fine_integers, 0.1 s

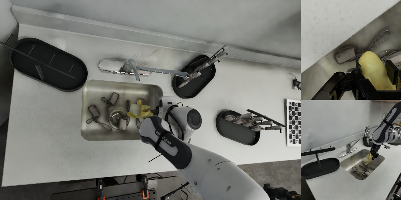R 508 -130 129, 11 10 -99, -76 65 -2, 45. Camera 441 204 1018, 15 -36 -92, -4 -93 36
50806,-12989,12943,-12592,27168,639,4453

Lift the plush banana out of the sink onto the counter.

49220,-13631,23055,-8403,29073,677,494
